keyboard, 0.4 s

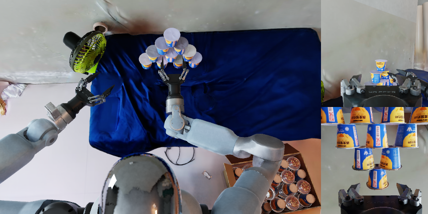R 57 967 662, -4 -21 98, -100 0 -4, 82. L -202 891 510, 68 3 73, 73 0 -68, 81. Camera 1159, 0 91 41, 100 0 0

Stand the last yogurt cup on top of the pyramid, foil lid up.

R> d1 f4 s21 x1
